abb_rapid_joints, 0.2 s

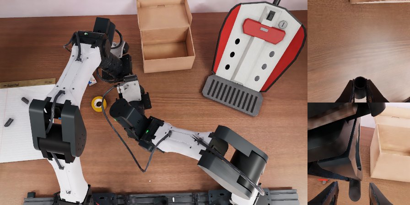R joints 56 111 62 19 46 17, 367 88 145, 93 10 -35, 14 -99 9, 33. L joints -12 118 101 -66 25 -16, 400 95 133, 2 -44 -90, 4 -90 44, 13. Camera 18 25 913, 35 -1 -94, -3 -100 0
T_ROB_R: MoveAbsJ [56.2,111.1,61.5,19.1,46.4,17.3], vmax, fine, tool0;
T_ROB_R: g_MoveTo 33.0;
T_ROB_L: MoveAbsJ [-12.1,117.8,101.0,-66.5,25.2,-15.6], vmax, fine, tool0;
T_ROB_L: g_MoveTo 12.5;

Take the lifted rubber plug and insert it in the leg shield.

T_ROB_R: MoveAbsJ [55.6,113.6,61.8,19.7,44.6,16.7], vmax, fine, tool0;
T_ROB_R: g_MoveTo 34.2;
T_ROB_L: g_MoveTo 0.0;
